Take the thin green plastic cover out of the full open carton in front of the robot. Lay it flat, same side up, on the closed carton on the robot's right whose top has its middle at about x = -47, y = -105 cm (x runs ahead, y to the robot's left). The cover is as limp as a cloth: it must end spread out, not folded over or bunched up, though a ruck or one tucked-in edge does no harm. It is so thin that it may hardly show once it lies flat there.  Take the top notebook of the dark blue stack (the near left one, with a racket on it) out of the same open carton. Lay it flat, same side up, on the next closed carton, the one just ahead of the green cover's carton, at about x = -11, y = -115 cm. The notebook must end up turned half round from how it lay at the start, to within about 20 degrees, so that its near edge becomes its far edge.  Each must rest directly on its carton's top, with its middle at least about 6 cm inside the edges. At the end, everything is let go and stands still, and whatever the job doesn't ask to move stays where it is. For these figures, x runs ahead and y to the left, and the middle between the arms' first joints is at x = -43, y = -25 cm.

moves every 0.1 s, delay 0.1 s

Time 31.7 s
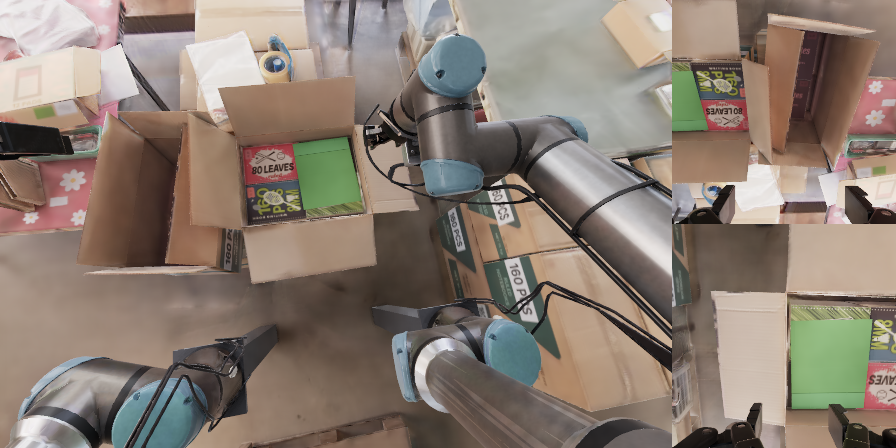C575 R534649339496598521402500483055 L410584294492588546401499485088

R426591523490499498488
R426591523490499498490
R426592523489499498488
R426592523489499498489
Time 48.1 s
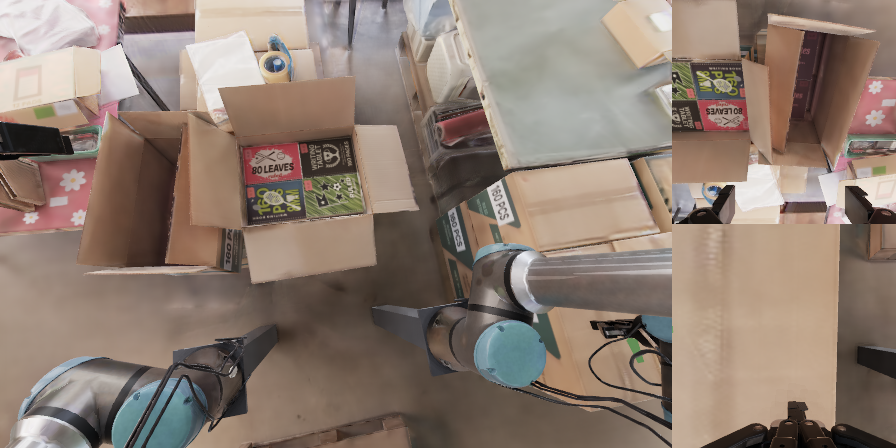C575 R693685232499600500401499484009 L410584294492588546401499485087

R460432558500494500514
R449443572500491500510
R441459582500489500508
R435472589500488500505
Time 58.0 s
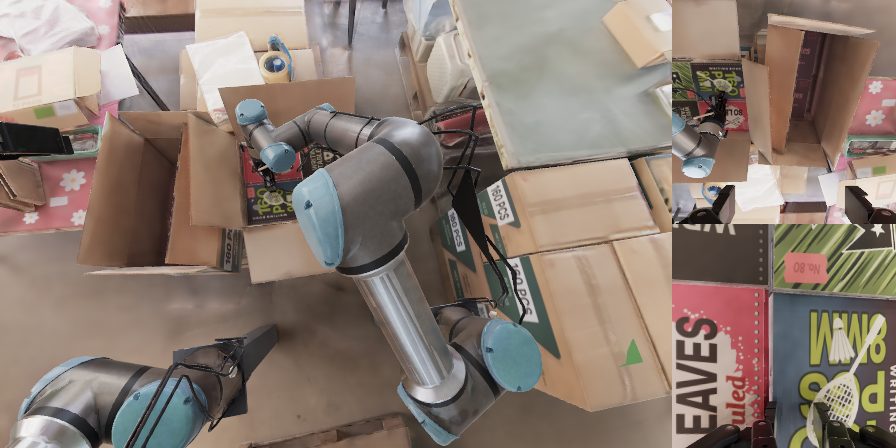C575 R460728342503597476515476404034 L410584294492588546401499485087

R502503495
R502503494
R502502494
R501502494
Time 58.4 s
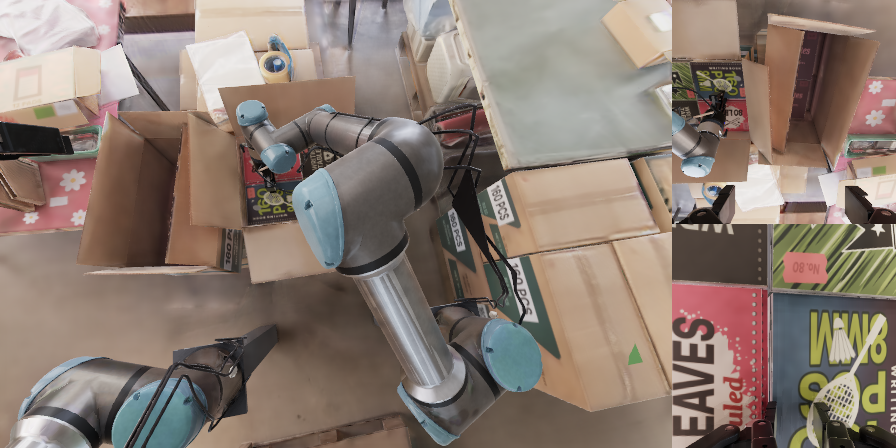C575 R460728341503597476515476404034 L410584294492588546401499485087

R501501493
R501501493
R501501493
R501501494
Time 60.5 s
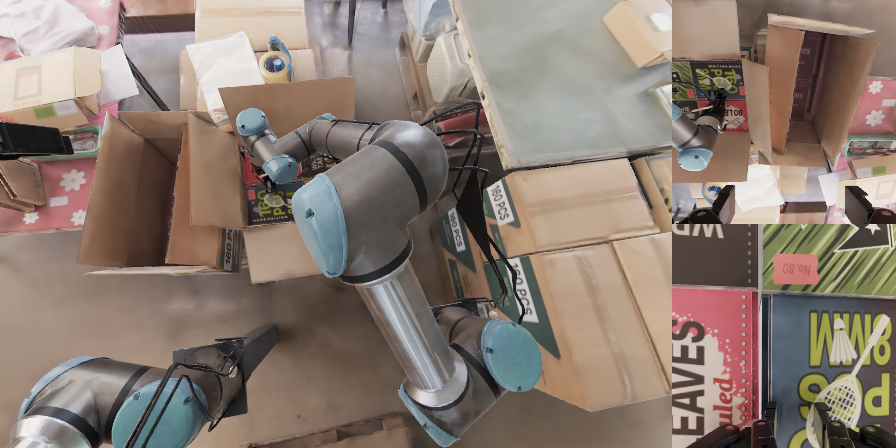C575 R460728340502599486515486402034 L410584294492588546401499485087

R499500503504500501500
R499501503
R499502503
R499503502
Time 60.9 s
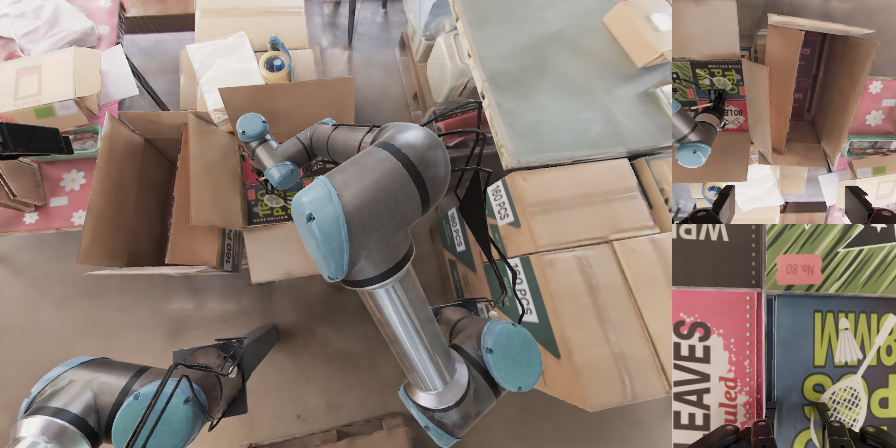C575 R460728341502599489515489402034 L410584294492588546401499485087

R499505501
R499506501
R499506501
R500505500
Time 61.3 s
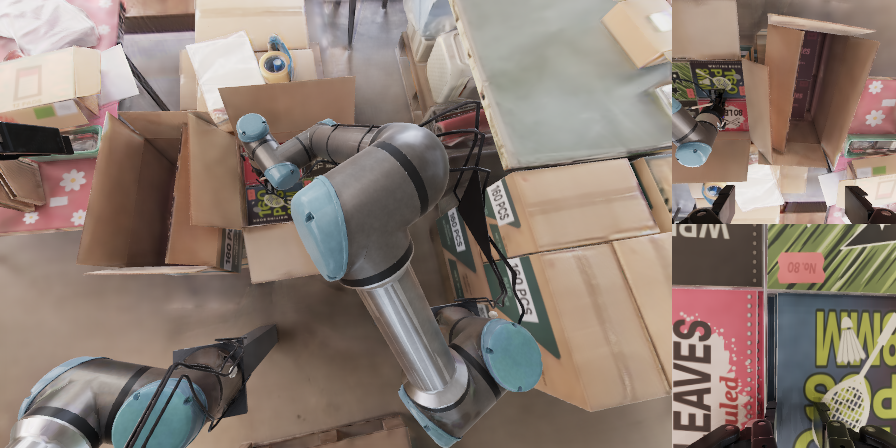C575 R460729341502599489515489402034 L410584294492588546401499485087

R500505499
R500504498
R500505497
R501505496
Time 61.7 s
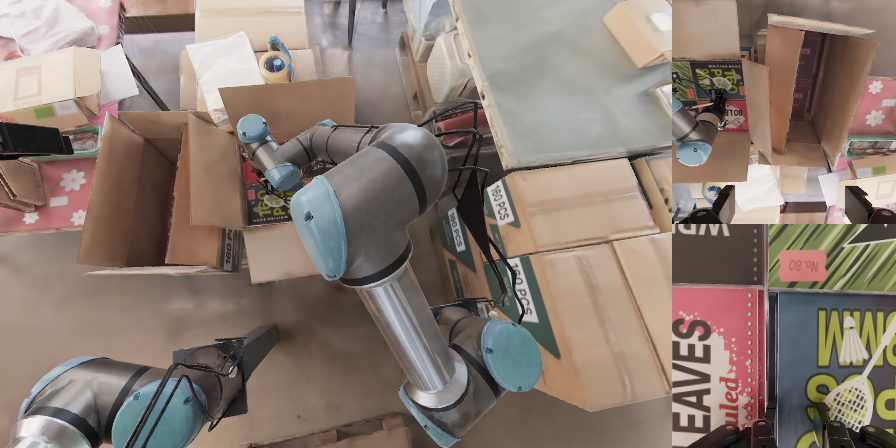C575 R460729341501599490515490402034 L410584294492588546401499485087

R501505496
R501505496
R501504496
R501504496
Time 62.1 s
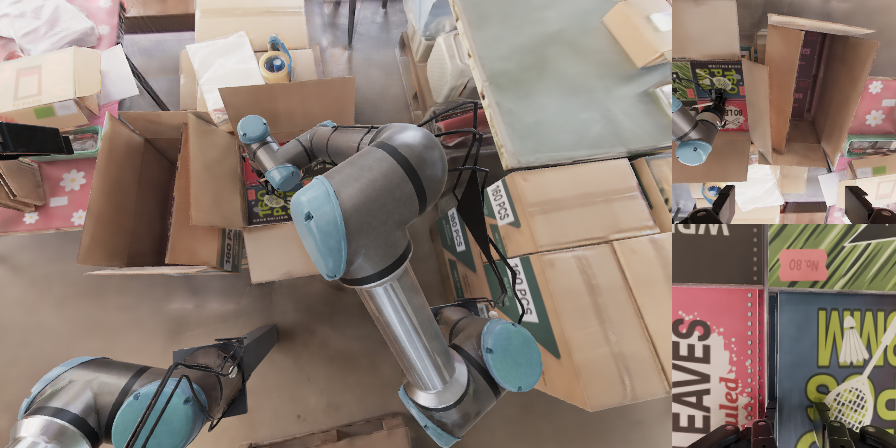C575 R460729341501600490515490402034 L410584294492588546401499485087

R501504496
R501503496
R501503496
R501503496
R501503496
R501503496
R501502496
R501502496
R501502496
R501502496
R500502496
R501500493496498499500
R502499489493496498500
R503499485493494498500
R503499484495492499500
R502500487497492499500
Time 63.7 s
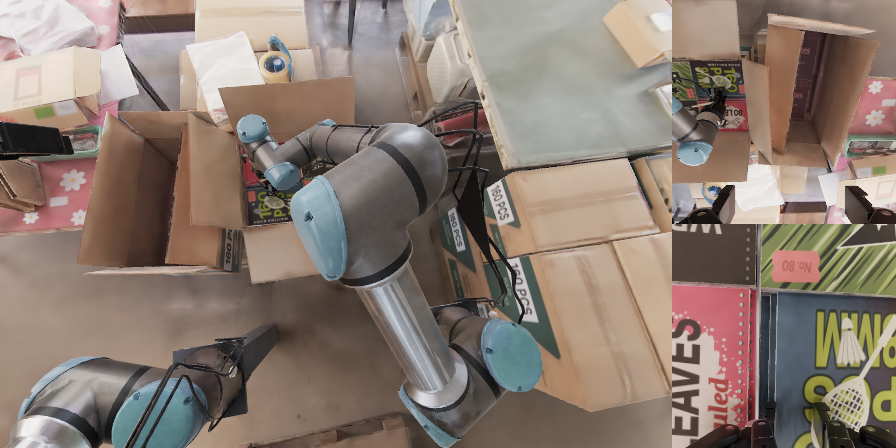C575 R461729338503599486518485403034 L410584294492588546401499485087

R502501489498491500500
R502501489499494500500
R502501489499496500500
R502501490
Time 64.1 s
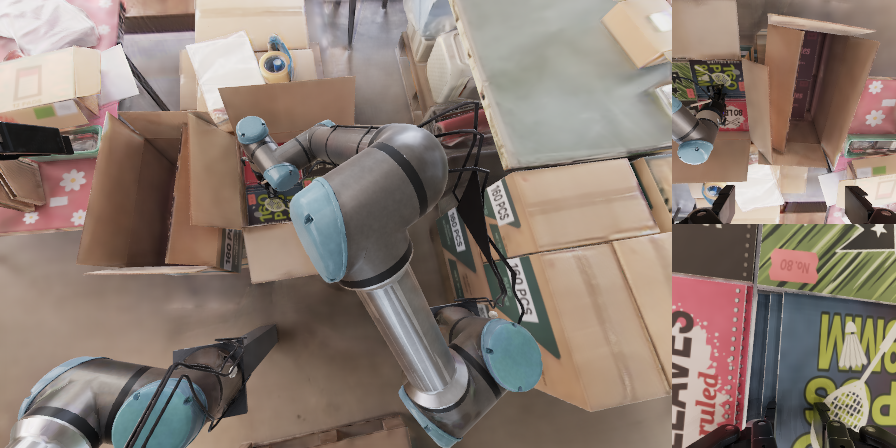C575 R461729336504599485524484404034 L410584294492588546401499485087

R501501492
R501498493497499499500
R501495493493499499500
R501491493489499500500
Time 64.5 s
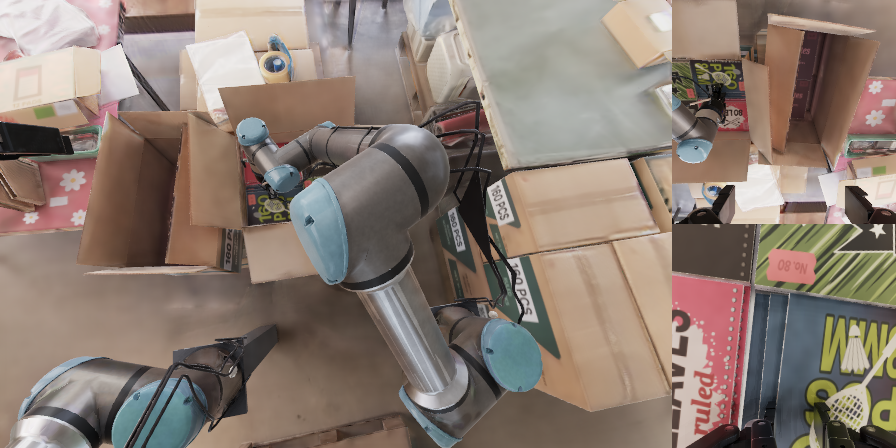C575 R462729336504599485525484404034 L410584294492588546401499485087

R501489493486499501500
R501488494483498505500
R501487493482497507500
R501488493481496511500
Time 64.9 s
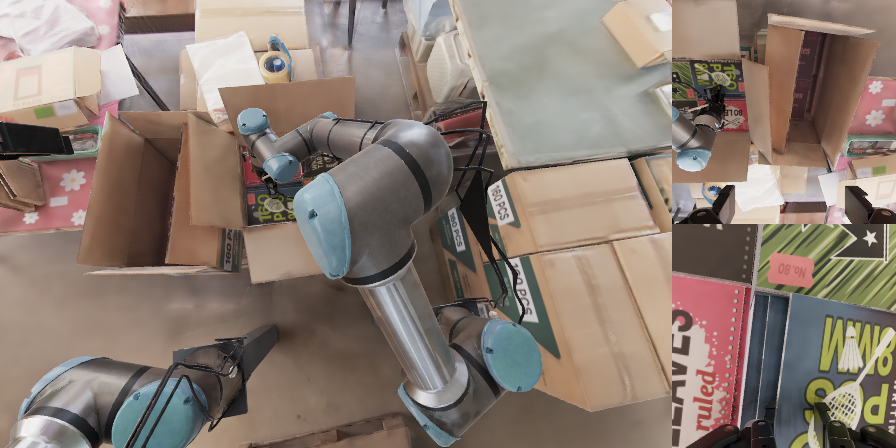C575 R462725336502597474526475407034 L410584294492588546401499485087

R501489493480495513500
R502490493480494515500
R502491493479494516500
R502493493480497517500
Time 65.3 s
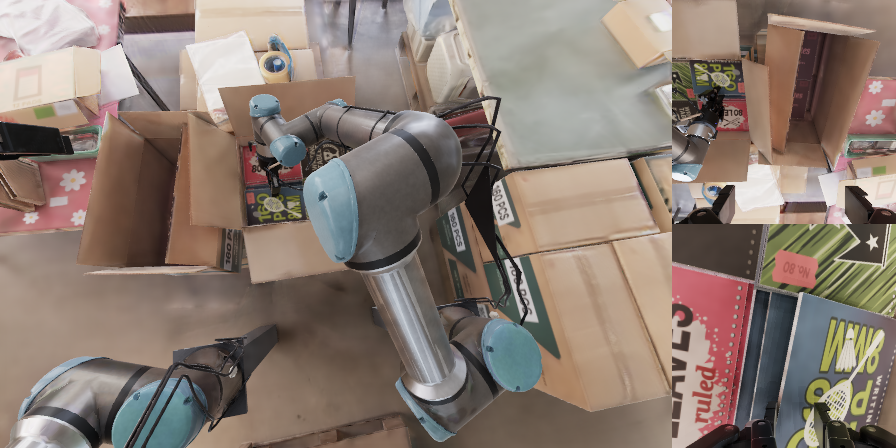C575 R462722336493591460534465413034 L410584294492588546401499485087

R501494493480500518500
R501496493482506517500
R500497493482511516500
R499497493484515513500
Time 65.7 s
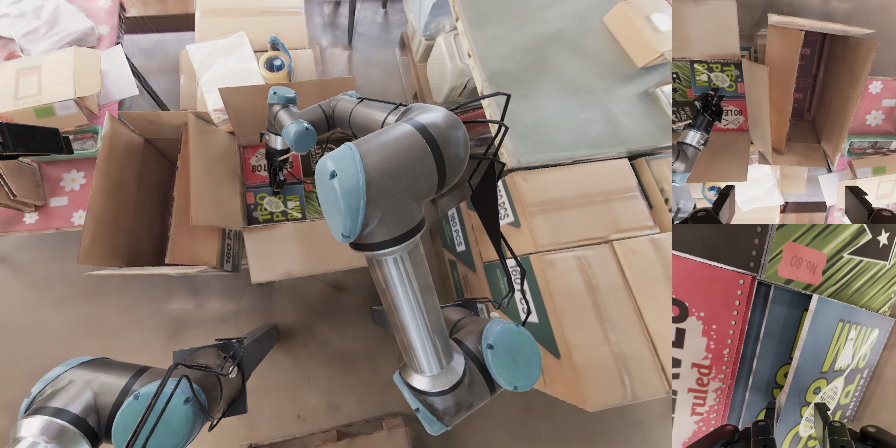C575 R462720335479582447539457418034 L410584294492588546401499485087

R499498493484518511500
R499498493485520509500
R499498493485521508500
R499498493485522506500
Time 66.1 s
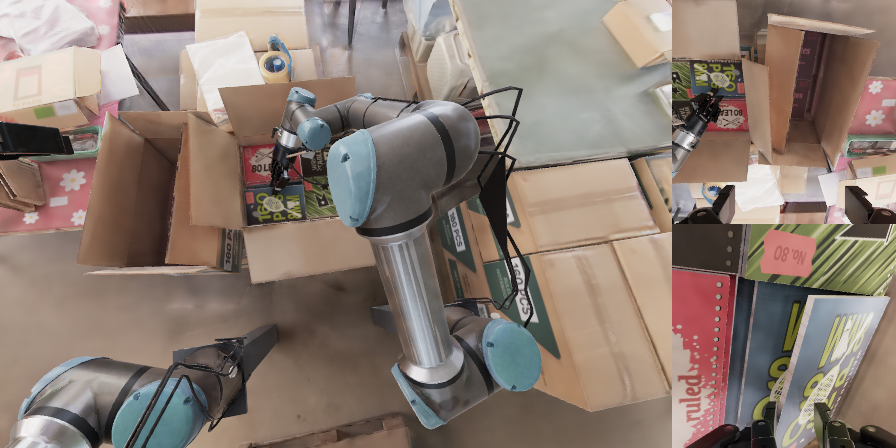C575 R462719335463573442530451418034 L410584294492588546401499485087

R499498493485522505500
R499498492487518501500
R499497491489514496500
R500495489493504489500
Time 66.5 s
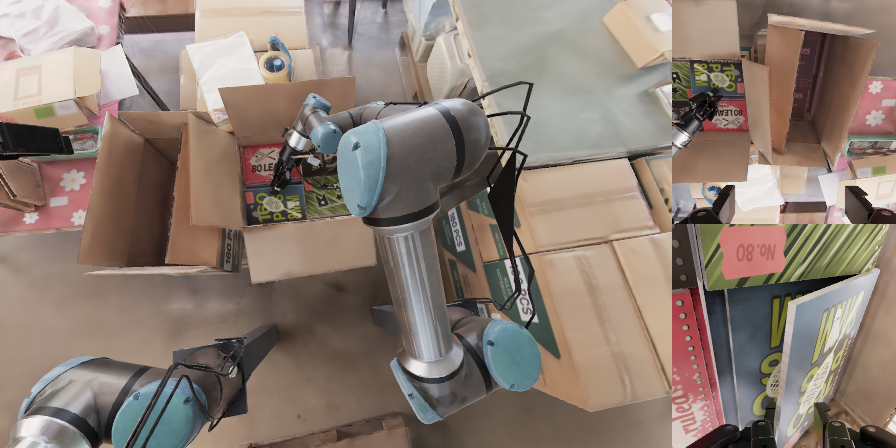C575 R462719334451565442519443420034 L410584294492588546401499485087

R500493488496497483500
R500493489497497484500
R500493491498497488500
R500495495499498493500
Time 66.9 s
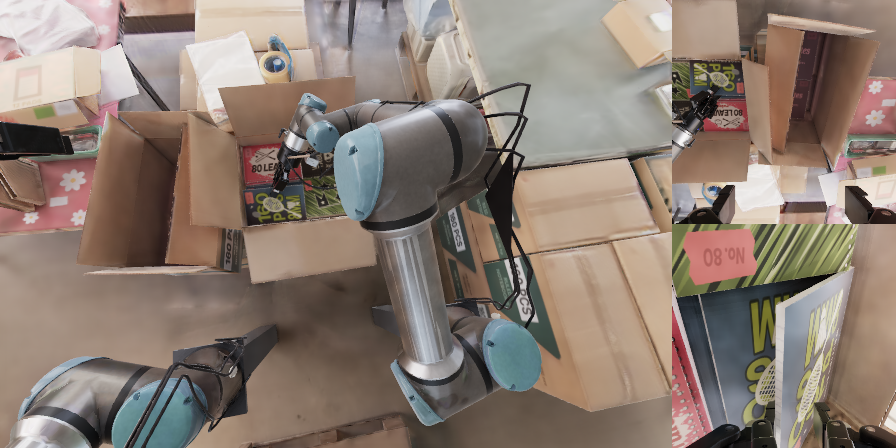C575 R462718331460569439514439422034 L410584294492588546401499485087

R500496497500499496500
R500500500500500500500
R500500500
hold
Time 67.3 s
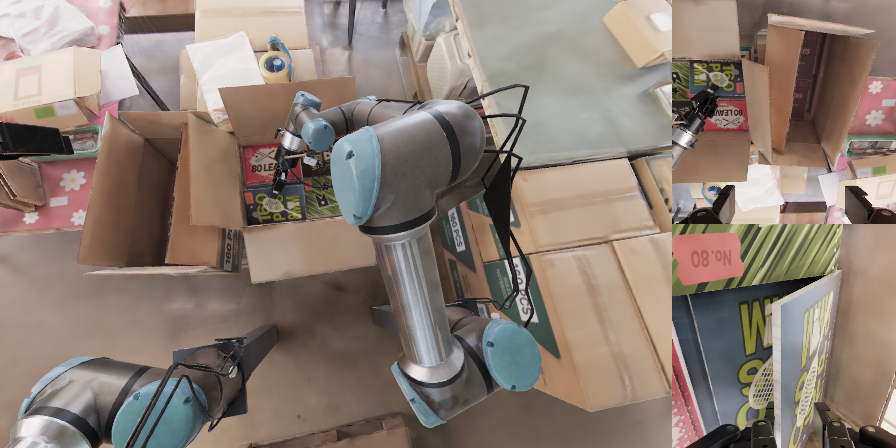C575 R462717331462569439512438422034 L410584294492588546401499485087

hold
hold
hold
hold
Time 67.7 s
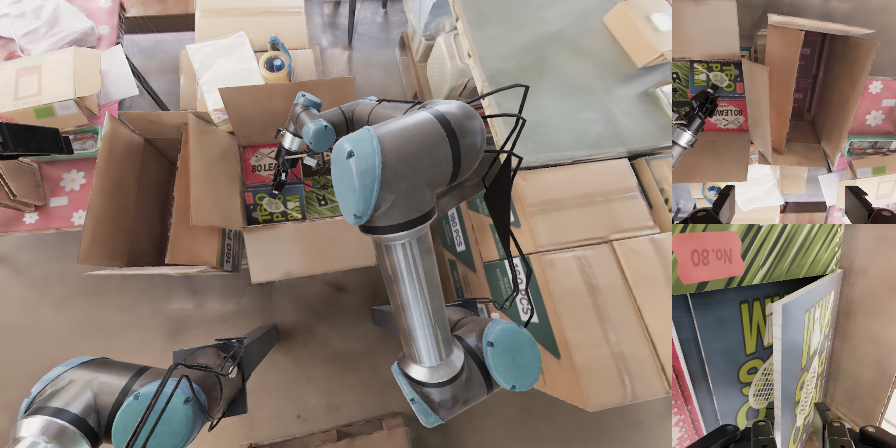C575 R462717331461569439513438422034 L410584294492588546401499485087

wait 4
R500499498499495493500
R501498495498490486500
R501496491497484479494
R502495487496479474494
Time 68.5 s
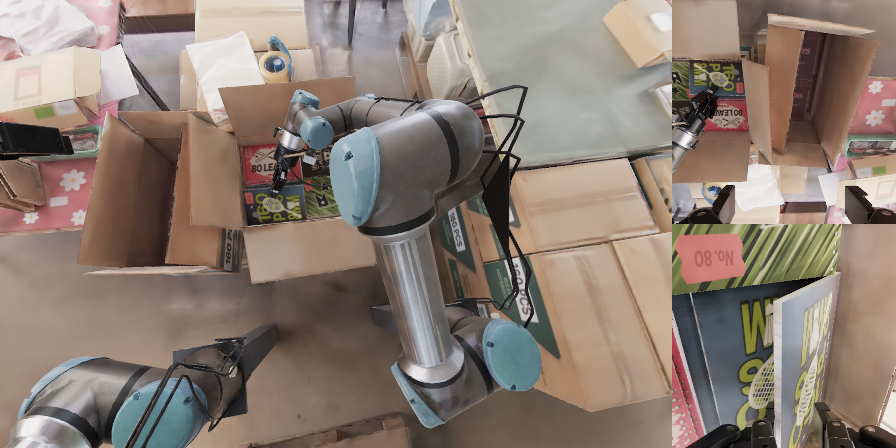C575 R462717331469571437513437423034 L410584294492588546401499485087

R502493484496478473489
R503492482495478474489
R503492482496481478485
R503493483496485483488
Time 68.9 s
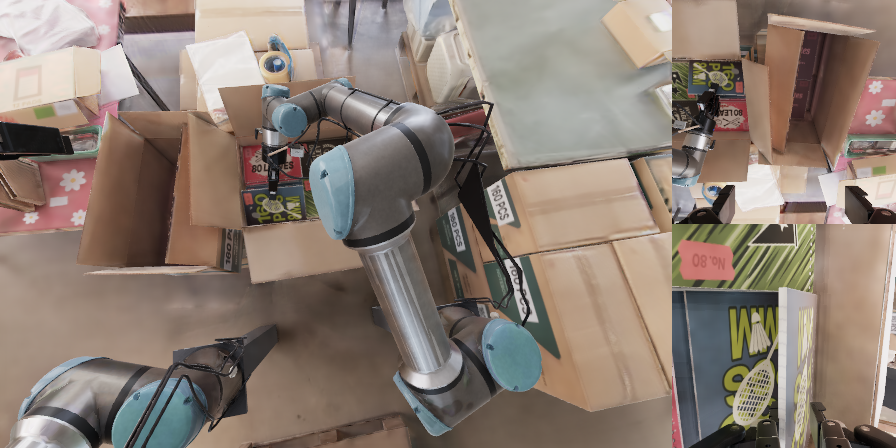C575 R463715327496572431512432428025 L410584294492588546401499485087

R502496487497489488481
R501498490498493493483
R501499493499496496482
R500500495499498498485
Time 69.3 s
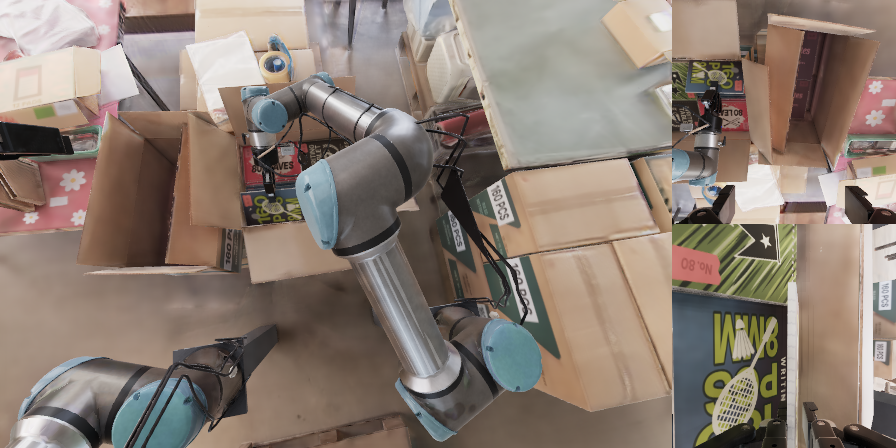C575 R463714324509571430511429430010 L410584294492588546401499485087

R501495497500499499491
R501489498500500499494
R502473501500500499494
R503457503500500499494
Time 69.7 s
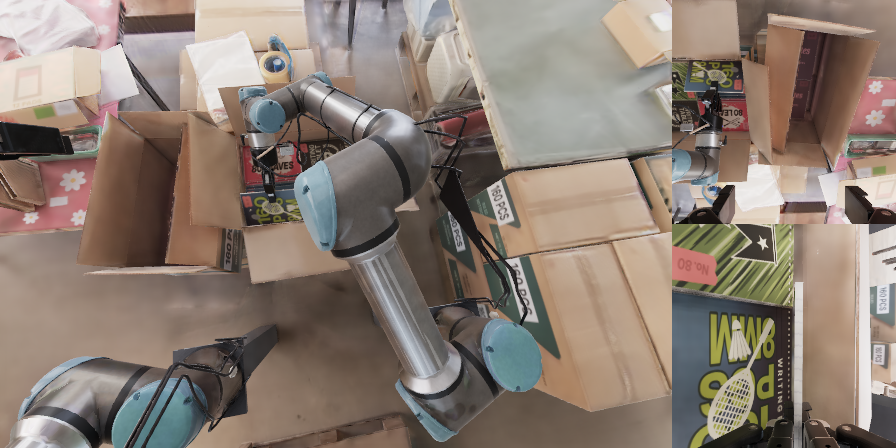C575 R463712324510571430511429430006 L410584294492588546401499485087

R505439506
R507426509
R507421510
R508421510
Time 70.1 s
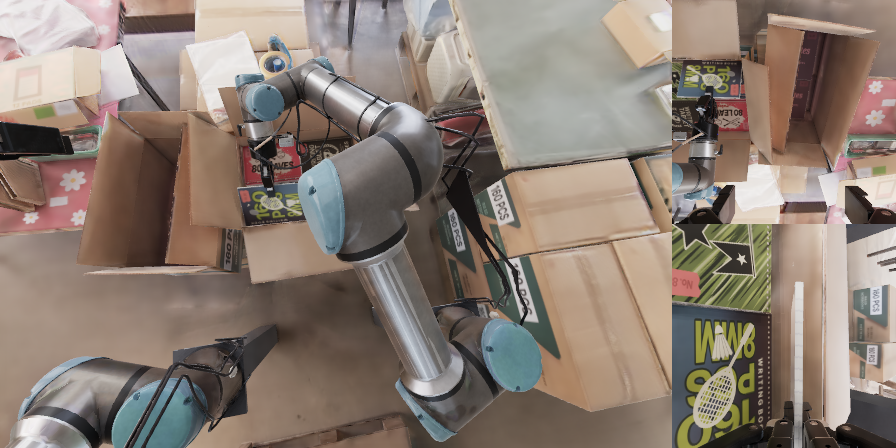C575 R464698325510570430511429430006 L410584294492588546401499485087

R507435508
R506448506
R504466504
R502479503
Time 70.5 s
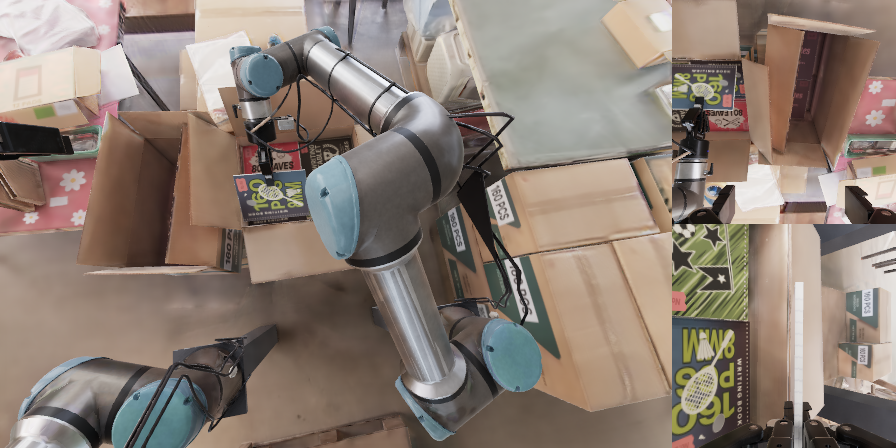C575 R466683327510570430511429430006 L410584294492588546401499485087

R501489502
R500494501
R500497501
R500498501
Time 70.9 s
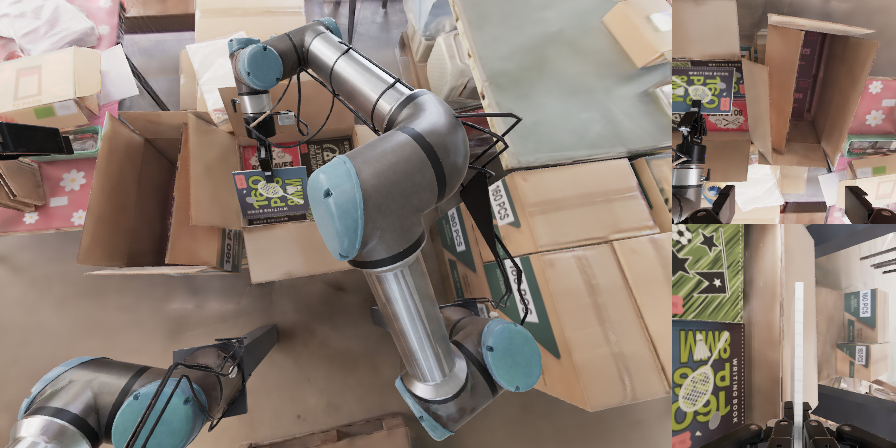C575 R466681327510570430511429430006 L410584294492588546401499485087

hold
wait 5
R506498500500502500494
R512495501500504500495
R529489503500511500495
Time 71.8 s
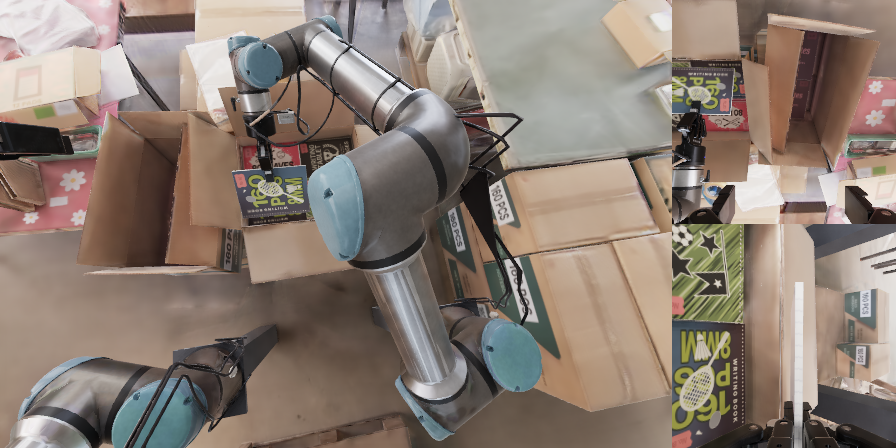C575 R467680328510571430510429430006 L410584294492588546401499485087

R545483505500517500495
R565476509500525500495
R581470511499531500495
R592466512499536500495
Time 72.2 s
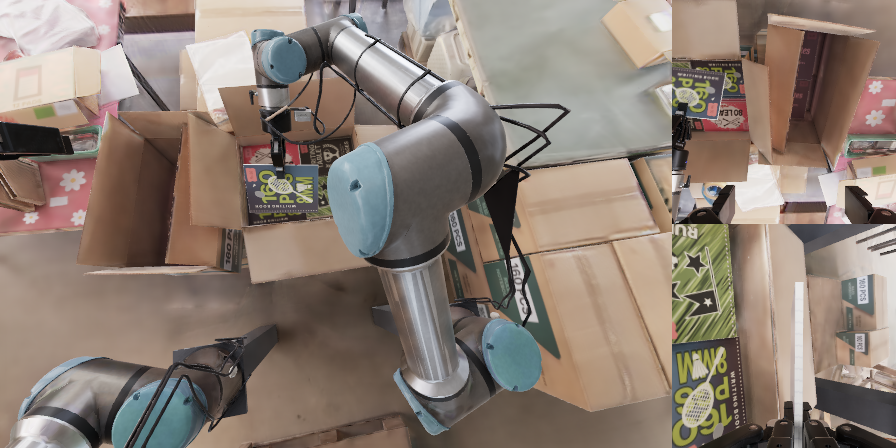C575 R479675330499571429499429429006 L410584294492588546401499485087

R599463513499538500495
R603464512500540500495
R605465512500541500495
R606468510500542501495
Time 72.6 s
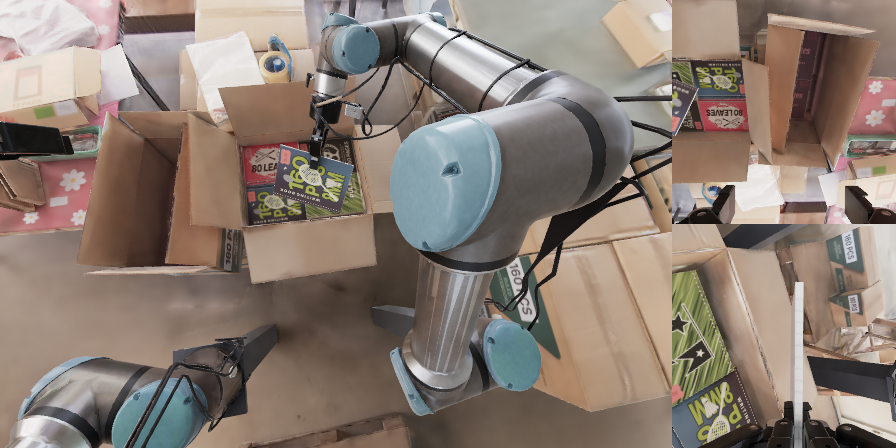C575 R503666334477570433477429433006 L410584294492588546401499485087

R607471510499542501495
R609475508499543501495
R610478507499543501495
R611482506499544501495
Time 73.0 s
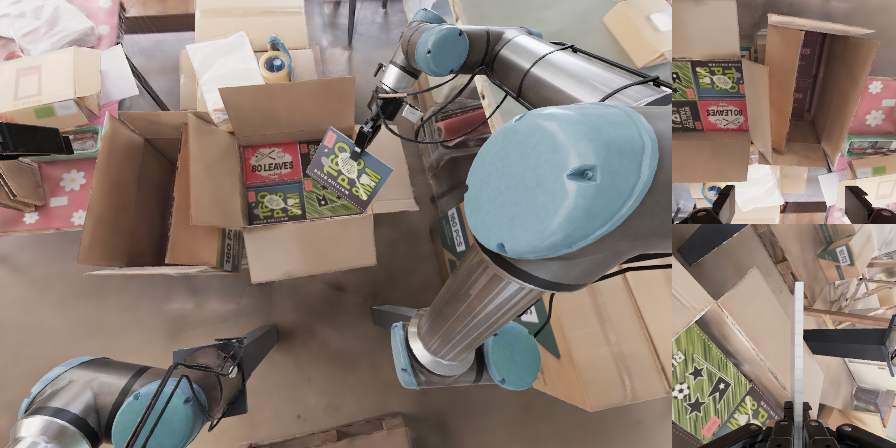C575 R529659337454570445456429446006 L410584294492588546401499485087

R611485505499544501495
R612489503499545501495
R612492502499545502495
R613496501499546502495
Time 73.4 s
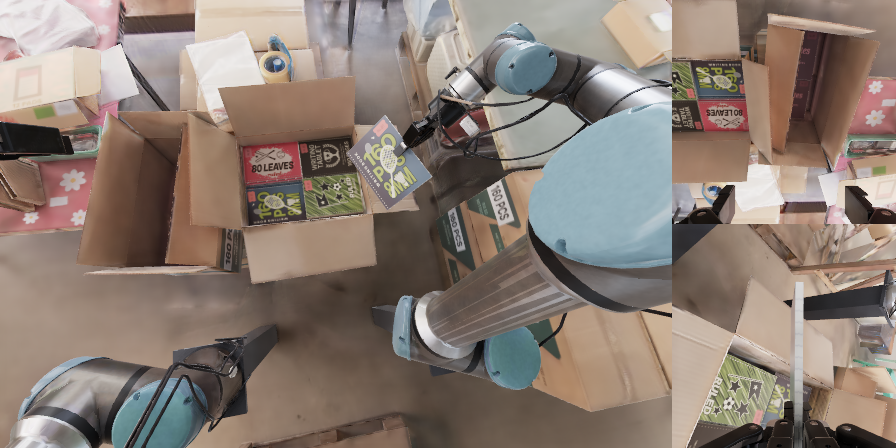C575 R560655339435569468438428469006 L410584294492588546401499485087

R613498501500546502495
R614499500500546502495
R614500500500546502495
R615501498499545502495
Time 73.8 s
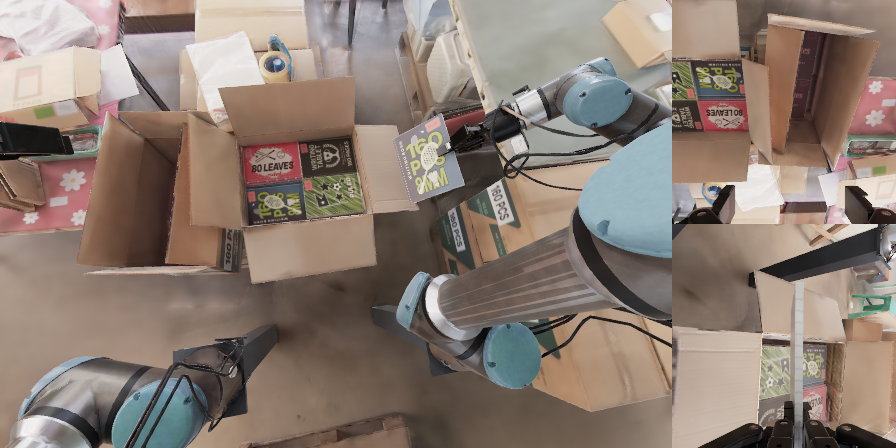C575 R584654340427568492432427491006 L410584294492588546401499485087

R615502497499545502495
R615503495499544502495
R615504493500543502495
R615505491500542502495
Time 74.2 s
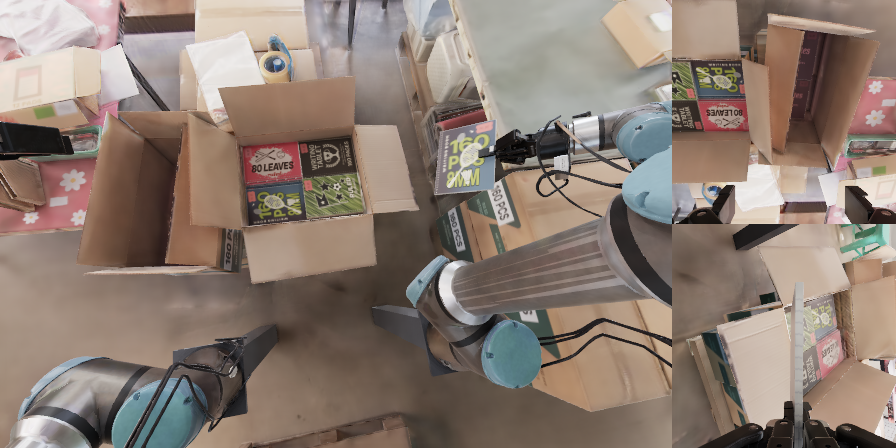C575 R612655339428567519435426517006 L410584294492588546401499485087

R615506489500541501495
R615508487500540501495
R615510485500539502495
R615512483501537502495
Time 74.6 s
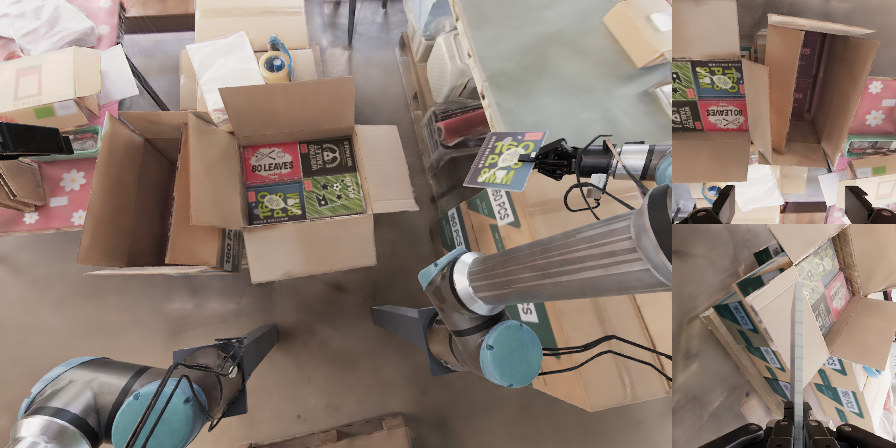C575 R643656337440567544446425539006 L410584294492588546401499485087

R615513481501536502495
R615514479501535501495
R615514478501534501495
R614515477501534501495
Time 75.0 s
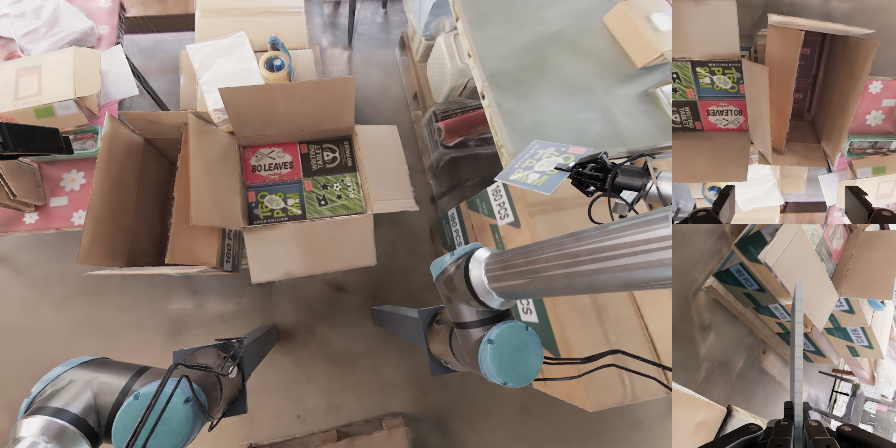C575 R671659333455566560461425553006 L410584294492588546401499485087

R614516476501534501495
R614516475501533501495
R614516475501533501495
R606523476501529501495
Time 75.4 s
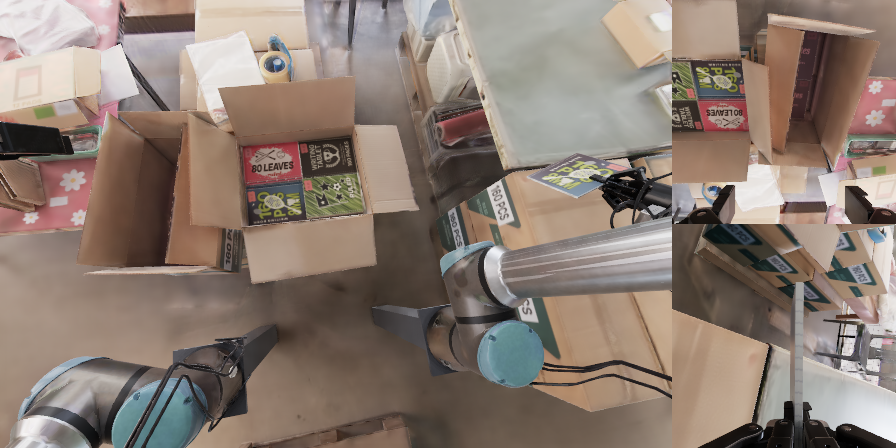C575 R695662328471565570475424560006 L410584294492588546401499485087

R598530478501526501495
R580540482501519501495
R564547486501514501495
R545545490501508501495
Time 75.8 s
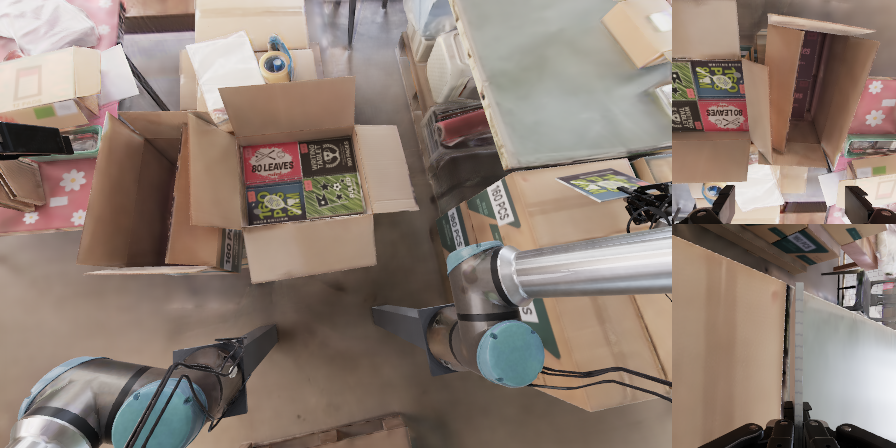C575 R718670323485565575488424564006 L410584294492588546401499485087

R531540494501505500495
R519531498500502500514
R510524502500501500509
R505521498500501500517
